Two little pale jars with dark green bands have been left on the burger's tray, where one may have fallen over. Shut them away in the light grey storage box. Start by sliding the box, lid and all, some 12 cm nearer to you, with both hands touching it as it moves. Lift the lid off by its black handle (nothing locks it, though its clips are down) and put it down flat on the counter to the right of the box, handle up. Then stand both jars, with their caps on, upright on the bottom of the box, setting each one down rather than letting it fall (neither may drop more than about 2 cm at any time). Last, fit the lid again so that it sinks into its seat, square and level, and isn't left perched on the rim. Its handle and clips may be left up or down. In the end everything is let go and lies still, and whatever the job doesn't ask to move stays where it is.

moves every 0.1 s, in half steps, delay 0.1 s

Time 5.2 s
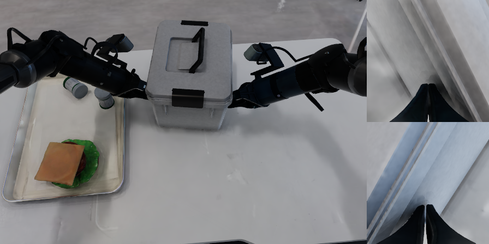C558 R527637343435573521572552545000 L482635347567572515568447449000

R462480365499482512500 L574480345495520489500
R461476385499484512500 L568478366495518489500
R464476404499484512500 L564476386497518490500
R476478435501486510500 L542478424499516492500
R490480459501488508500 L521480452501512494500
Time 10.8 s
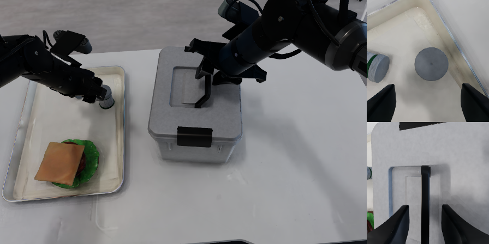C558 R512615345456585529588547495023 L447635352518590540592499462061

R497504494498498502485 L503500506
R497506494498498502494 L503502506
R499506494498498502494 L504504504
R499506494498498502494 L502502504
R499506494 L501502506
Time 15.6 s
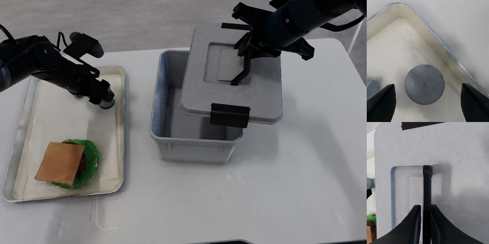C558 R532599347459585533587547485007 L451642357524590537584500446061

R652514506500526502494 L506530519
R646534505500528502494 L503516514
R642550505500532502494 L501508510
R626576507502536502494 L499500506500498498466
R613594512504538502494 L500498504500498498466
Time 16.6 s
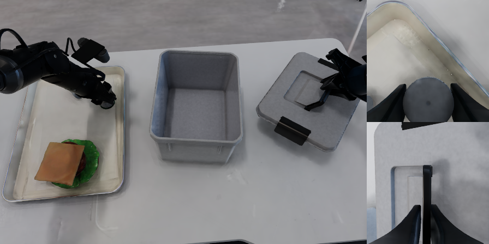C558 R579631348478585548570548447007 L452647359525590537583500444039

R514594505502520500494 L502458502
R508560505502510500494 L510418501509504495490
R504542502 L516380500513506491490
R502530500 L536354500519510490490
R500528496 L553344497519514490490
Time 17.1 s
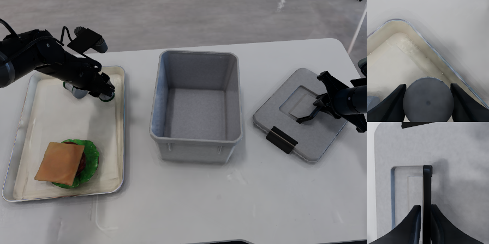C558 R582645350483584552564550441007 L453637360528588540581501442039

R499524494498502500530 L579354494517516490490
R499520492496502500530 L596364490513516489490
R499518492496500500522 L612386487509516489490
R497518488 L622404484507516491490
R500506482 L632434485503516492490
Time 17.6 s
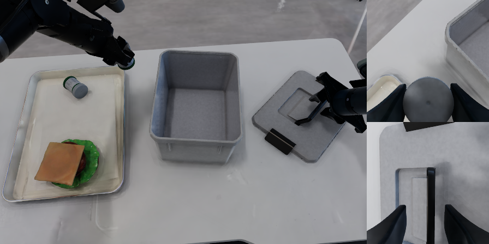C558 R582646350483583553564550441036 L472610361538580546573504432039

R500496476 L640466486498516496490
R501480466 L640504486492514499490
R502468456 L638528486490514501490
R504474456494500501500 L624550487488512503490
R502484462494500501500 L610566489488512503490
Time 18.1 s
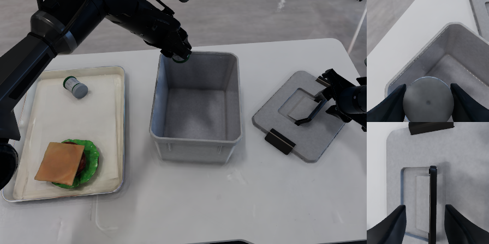C558 R583640348484583554564550442036 L502607359546580540564502423039

R499500472494498503500 L577558492490508503490
R498508480494498503500 L549546493492504503490
R498512482494498503500 L521520496
R496512483494498501500 L506500499
R495512485494498501500 L500490500
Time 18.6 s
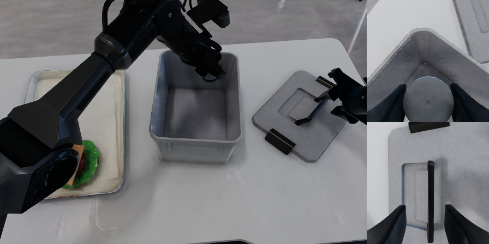C558 R583637346484583553563550441036 L515619358545583533559500419039

R495512485494498501500 L498488500
R495512485 L498492498
R495512487 L498494498
R495512487 L496494498
R495512487 L498494498
R495512487 L498494498
R495512487 L498494496
R495512487 L496494498
R497512490 L496494498
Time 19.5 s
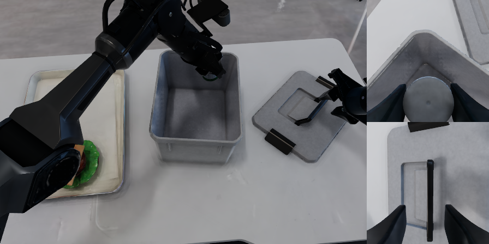C558 R583638345483583553563550441036 L516618358546583533559500419039

R497508492 L496494498
R501506494 L498494496
R500506496 L498492498
R500504496 L496492498
R500504496 L498492498
R500504496 L498492498
R500504498 L498492498
R500504498 L496492496
R500504498 L496494498
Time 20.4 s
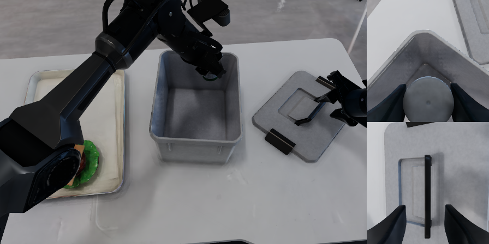C558 R583638344483584552564549441036 L516618358546583533559500419039

R500504498 L498494498
R500504498 L498490498
R500504498 L498490498
R500504498 L498490498
R500504498 L498490498
L498490498
L498490498
L498492498
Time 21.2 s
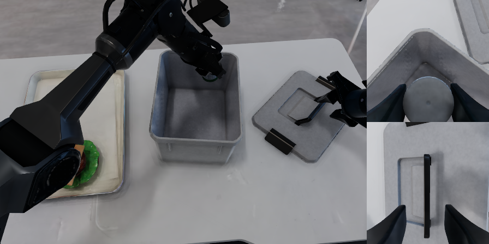C558 R583639344483584551564549441036 L515619358545583533559499420039

L498506498
L500522496500502500490
L505556494500502502490
L509582493500502504490
L513598493500504504490
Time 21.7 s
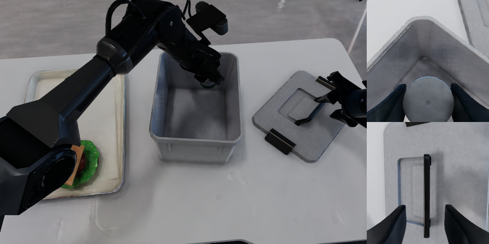C558 R583639344483584551564549441036 L515625357543585531560498420039

L513602493500504504490
L510584497500504504490
L508574499
L506554501
L506540501
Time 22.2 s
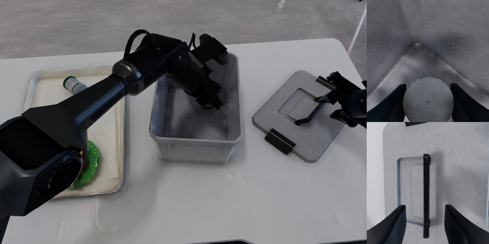C558 R583639344483584551564549441036 L516642355541586529559499419039

L504526500
L504518500
L504514498500502500523
L504512498500502500523
L504512498498502500516
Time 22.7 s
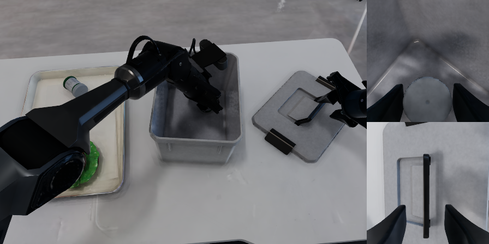C558 R583639344483584551564549441036 L516645355541586530559500419052

L502512500
L502512498
L502512498
L502512498
L502508498
L502504498
L500482498500502500500
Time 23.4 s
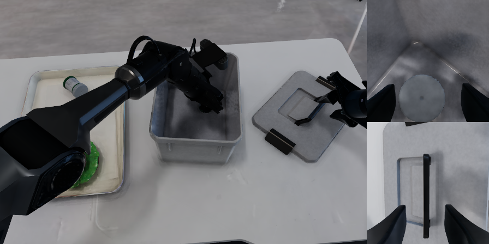C558 R583639344483584551564549441036 L516644355541586530559500419061

L500464498502504502500
L496432500511510507500
L492404501521514512500
L478390502532522521500
L466388503537526530500
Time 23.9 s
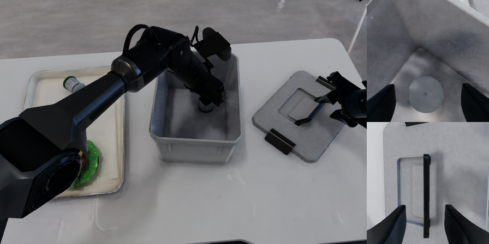C558 R583639344483584551564549441036 L516634356539586533555507417061

L447402505538530538500
L435414505538530542500
L419432506533530548500
L409450507529530551500
L397470508521528554500
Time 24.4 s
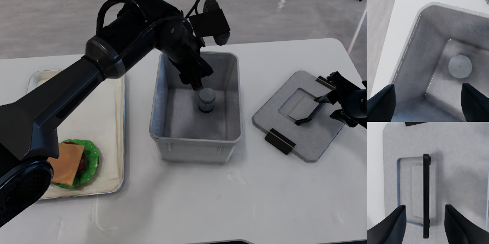C558 R583639344483584551564549441036 L505614357526583548532540414061

L387482508516526556500
L378498512512524560500
L374506511508524561500
L374520509502526561500
L374528509498526560500
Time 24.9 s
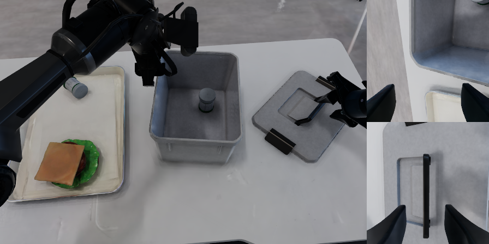C558 R583639344483584551564549441036 L484611358505584554496554416061

L375540507494526560500
L377548507490524559500
L383556508484526559500
L387562508480526556500
L391574509476526554500
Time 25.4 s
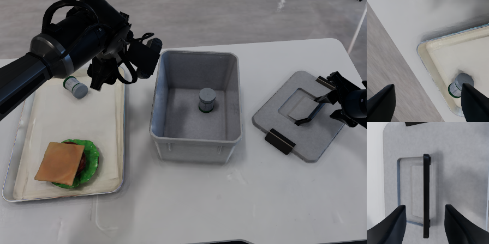C558 R583639344483584551564549441036 L460619359481584551462541417061

L393590505470526553500
L403600504467526551500
L411600505465528547500
L431582503470522537500
L450566501477518528500
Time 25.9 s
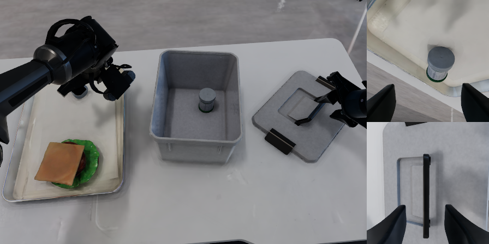C558 R583639344483584551564549441036 L441634360462583540440511421061

L468542499484510516500
L482526498491506509500
L488518497493504505500
L490516497494502503500
L490516497494502503500
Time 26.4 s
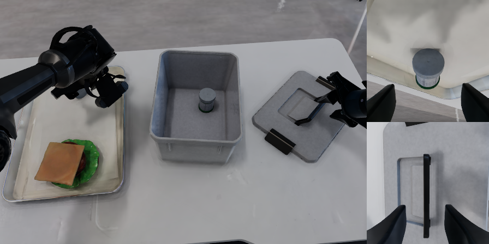C558 R583639344483584551564549441036 L437639361457582537436501423061

L490516497494502503500
L490516497496502504500
L490516497496502504500
L492516497496500504500
L490516497496500504500
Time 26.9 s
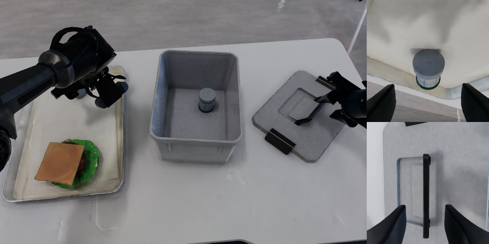C558 R583639344483584551564549441036 L437639361457582537435501424061

L490514497494500503500
L490516497494500503500
L490514497496502504500
L490514497
L490514497
L490514497496500504500
L490512497
L490512497496500504500
L490512497496500504500
L490512499
L490512499
L490512499
L490512499
L490512499
L490512499
L490512499
L492510499
L496508500
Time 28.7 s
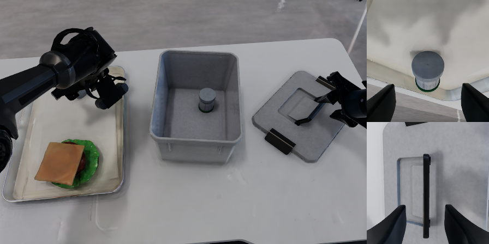C558 R583639344483584551564549441036 L437640361457582537435500424061

L496504500
hold
hold
hold
hold
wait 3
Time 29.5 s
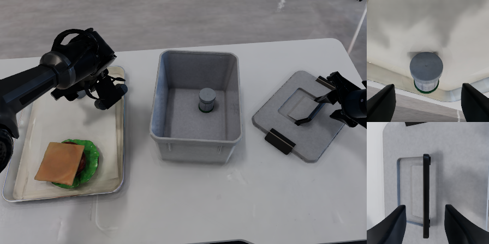C558 R583639344483584551564549441036 L437641361457582536435499424061

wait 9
L498508502
L495514506502502498500
L489528513
L484540520506502497500
L481546524506502497500
L479546524506500497500
L484538520
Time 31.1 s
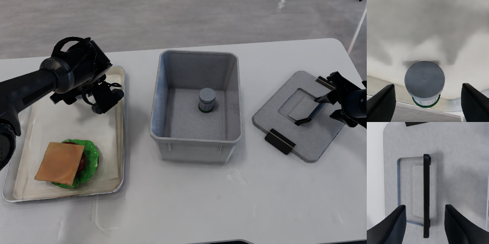C558 R583639344483584551564549441036 L433648363457582538433500426061

L488528517
L493516511
L499508508
L501500506502498498466
L503498506502498498466
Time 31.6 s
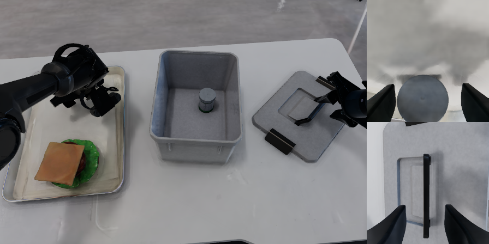C558 R583639344483584551564549441036 L431653365458582538433500426055

L503496506502498498479
L503494506502498498488
L504494504502498498488
L504496504502498498488
L502494502
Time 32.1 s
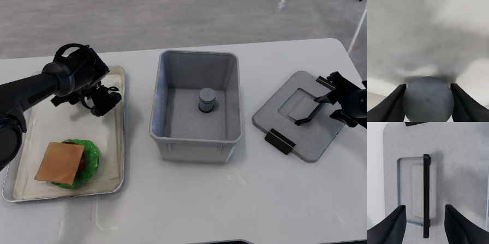C558 R583639344483584551564549441036 L431653366458582539433500426039

L502494502
L502490502
L504486502502498496490
L506460503507494489490
L510436501512490481490
L520400498520482466490
L531376495525478456490
L549368489524476446490
L566372483520476442490
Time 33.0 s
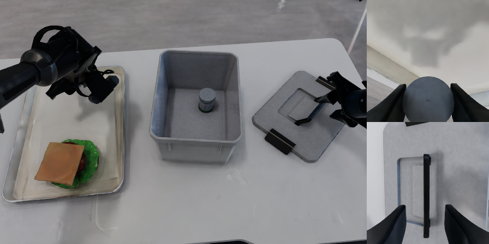C558 R583639344483584551564549441036 L434640366468585543441518421039

L585378477512478437490
L597382472509480435490
L614392465503484434490
L626398463499488434490
L639410458493490433490
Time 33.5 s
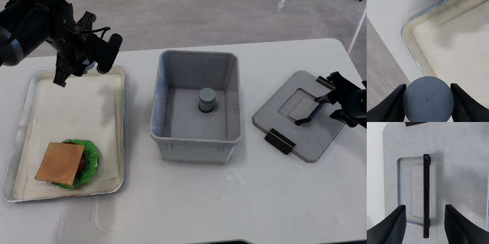C558 R583639344483584551564549441036 L449620361497590544466540415039

L646418453489492433490
L652432449483492434490
L654440447476494435490
L656456446470496437490
L658474446464498440490
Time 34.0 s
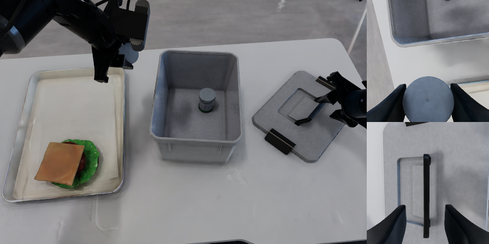C558 R583639344483584551564549441036 L477608353532588535488541409039

L659500444457498445490
L659512444455498449490
L648526445453498453490
L640534448452498457490
L611528461461498466490
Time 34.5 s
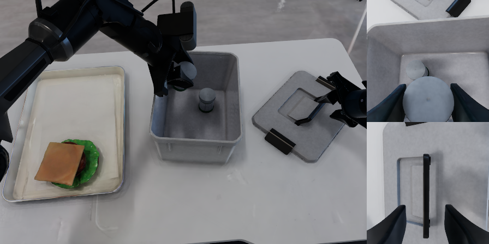C558 R583639344483584551564549441036 L506613343559580511499515401039

L583518472470498475490
L552498485484498482490
L529484493493498489490
L519478496497498492490
L517476496499498492490
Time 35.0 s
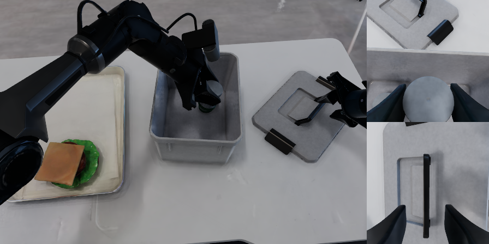C558 R583639344483584551564549441036 L517620339567574499500499400039

L515480493499498494490
L515480493499500494490
L515482493499500494490
L513482493499500494490
L513482493499500494490
L513482493499500494490
L513482493499500494490
L513482493499500494490
L513484493
L509486495
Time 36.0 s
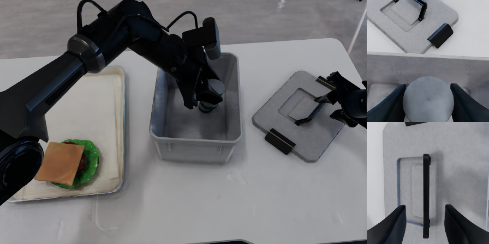C558 R583639344483584551564549441036 L518618339568573499500498400039

L504490498
L502490500
L502492500
L502494498
L500494498
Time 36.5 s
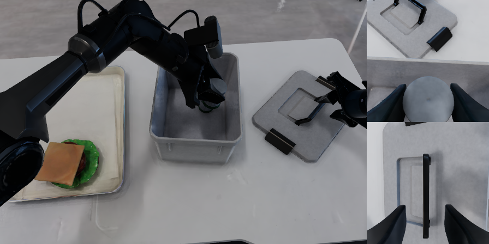C558 R583639344483584551564549441036 L519618338569572499500498400039

L500494498
L500494498
L500494498
L500494498
L500496498
L500496498
L500496498
L500496498
L500496498
hold
L500496498
L500496500
hold
L500496498
L500496500
L500496500
L500496500
hold
L500496500
L500496500
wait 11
L502514500500500504490
L502528502499500506490
L502562504501500514490
R500502500 L499596506500498520490
R499510506 L499626508500498524490
R497520512 L497640508498498524490
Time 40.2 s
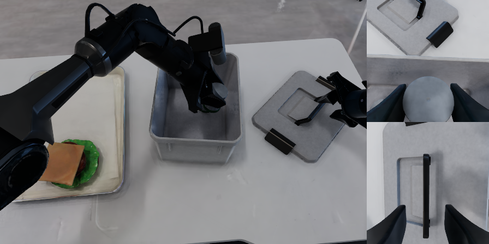C558 R583639344483584551564549441036 L519623338566575499500499400039

R496530520 L495624508498498518490
R493534525 L495602506499500514490
R493532527502502498494 L495574506501500508490
R493530527504500498494 L496556504501500506490
R495520526504500498495 L496542504
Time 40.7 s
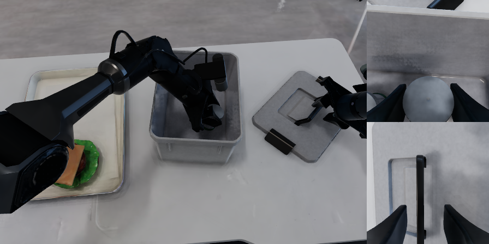C558 R582646346483585549564548440032 L519640338559581499502497400039

R496512522 L496536502
R498504518504502498470 L496530500500502504523
R499496514504502498471 L496528500500502504523
R501494512504502498485 L496526500500502504516
R503500506502502498494 L496524500
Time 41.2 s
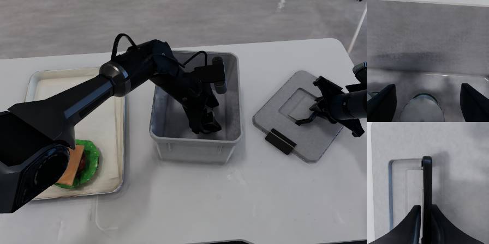C558 R581649349482585550564549441007 L519642339559581499502498400060

R503500506502502498494 L496508500
R503500506502502498494 L496492500
R503500506 L496456500500502498500
R503500506 L494428497499502494500
R504494504 L492400499500500484500
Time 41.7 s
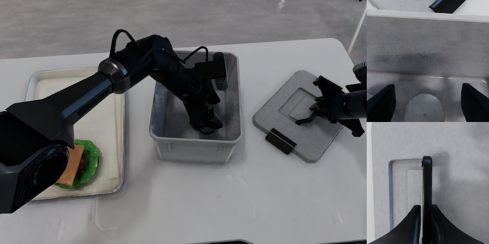C558 R581648349482584550564549441007 L520638339559580499501499400061

R504488504 L492382501498498476500
R503464506 L490404503498498478500
R503438506 L491430505500498482500
R501398506 L492468503499500492500
R501364510 L494494503
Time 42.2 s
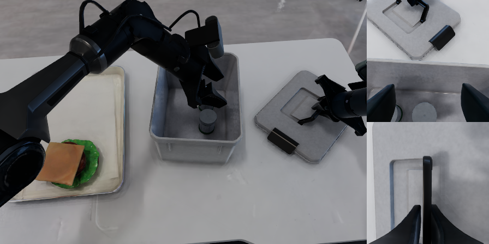C558 R581645348483586549564547439007 L519617339570571500502498400061

R501344510 L496504502
R501338508 L494508503
R502344504 L493510505
R500350502 L493510505
R498378500 L493510505
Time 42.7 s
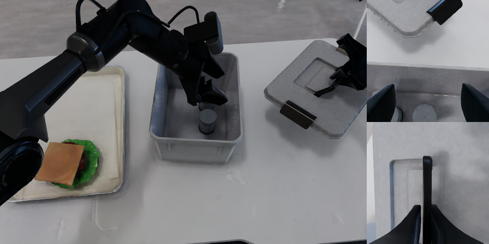C558 R582618350483586549564547440007 L519616339571570500501498400061

R498404500 L493512505
R498438500 L495512506
R498460500 L495512506
R498470502506500499494 L493512505
R498472504508500499494 L493512505
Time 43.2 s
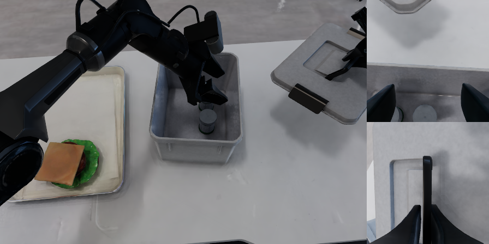C558 R582608350483586548564547439007 L520615339571570500501499400061

R497470506508500499494 L493512505
R497470506508500499494 L494512503
R497472506508500499494 L493512505
R499472506508500499494 L493512505
R499472506508500499494 L493512505
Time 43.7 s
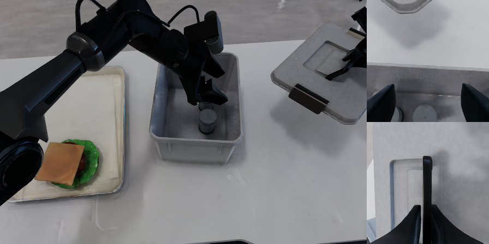C558 R582607349482586547564546439007 L520615339571570500501499400061

R497472506508500499494 L493512505
R499472506508502499494 L493512505
R499474506508502499494 L493512505
R499474506508500499494 L493512505
R497474506510500499494 L493512505
R499474506510500499494 L496512504
R499474506508500499494 L498512502
R499474506508500499494 L498510502
R499474506508500499494 L498510500
R499474506508500499494 L498510500
R499474506508500499494 L500510500
R499474506508500499494 L498510500
R499476506508500499494 L498512500
R498482504506500499494 L498510500
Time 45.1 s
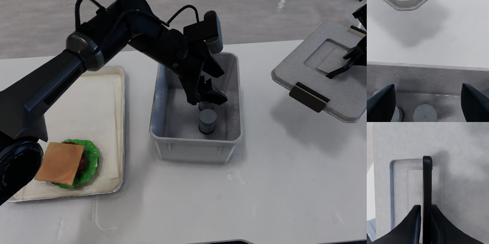C558 R582606350483586548564547439007 L519615339571570500501499400061

R498488502 L498510500
R498494502 L498512500
R498494502 L498510500
R498494502 L498510500
R484490502502496500494 L490504499498494502500
R468486501502492500494 L482498500498486502500
R432480499502482500494 L458480498500470502500
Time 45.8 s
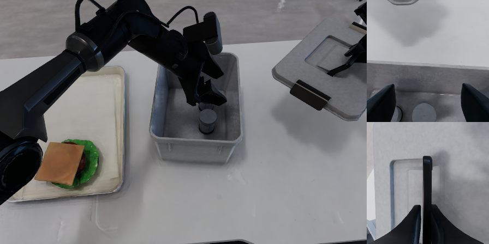C558 R581604350483585549565548440007 L519616338571571499502498400061

R400476496502474500494 L438462500502456502500
R376480493502468500494 L418456496504446502500
R368484493502464500494 L404458490504440500500
R364494494500464500494 L394466479506436499500
R364502494500464500494 L386472470508436497500
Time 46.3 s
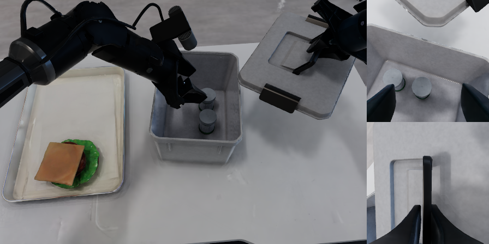C558 R559601349472585546576549456007 L505609335567572520532497405061

R364512496498464500494 L381476460511436493500
R366520496498464500494 L376478453511438489500
R367520498498464500494 L379480447513442487500
R367518498500464500494 L381480444516446486500
R380520496502468498494 L408484456513458489500
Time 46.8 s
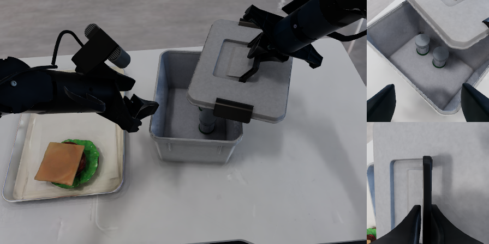C558 R531603347461585535585548477007 L481603323556566550567499426061

R392522491502470498494 L433486469511468491500
R425522490502480500494 L461492488509482495500
R450518495502486500494 L480496498506490499500
R474512499504494500494 L490498503504496500500
R485508505 L494500503
